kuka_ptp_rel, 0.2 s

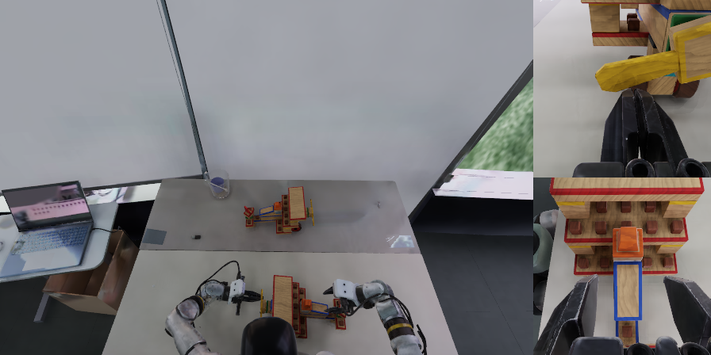R joints -95 -114 104 -12 65 -12 74, 198 -184 178, 7 75 -66, 100 -9 0, 45. L joints -70 49 -119 26 -87 -51 -55, 253 27 68, -9 -97 -22, -100 9 2, 0. Camera -67 -1 1086, 65 -1 -76, -3 -100 -2

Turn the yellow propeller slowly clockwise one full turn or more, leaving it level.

R: GRIP(46.1)
L: PTP_REL {A1 -3.97, A2 1.99, A3 0.08, A4 -3.54, A5 -0.60, A6 2.93, A7 0.37}
